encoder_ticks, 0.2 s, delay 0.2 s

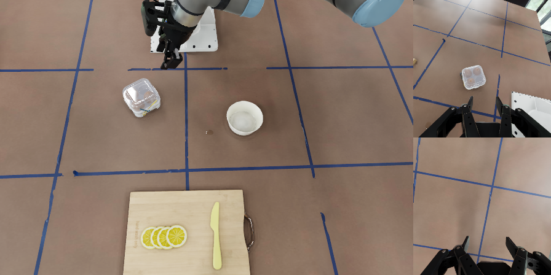R joints 84 -100 102 -89 133 -3, 419 -794 185, -5 -2 -100, 14 -99 2, 87. L joints -21 -134 -101 -104 -111 -6, 300 -72 168, -5 -40 -91, -97 -19 13, 60. Camera 859 0 799, -42 7 -91, 6 100 5
3000,910,3208,1038,3566,2016,87,1812,525,904,865,785,1982,60

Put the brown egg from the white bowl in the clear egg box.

done
